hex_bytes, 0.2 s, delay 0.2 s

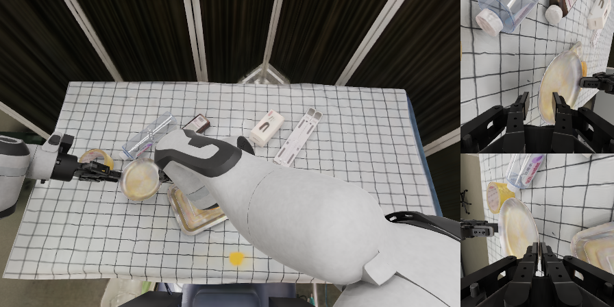R -188 740 210, -70 71 1, 71 70 -1, 4. L -347 746 215, 78 63 -2, 63 -78 3, 32. Camera 863, 1 93 37, 100 -1 0

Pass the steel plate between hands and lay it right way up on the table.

800800800800800800FFF8007FB805800800800A08
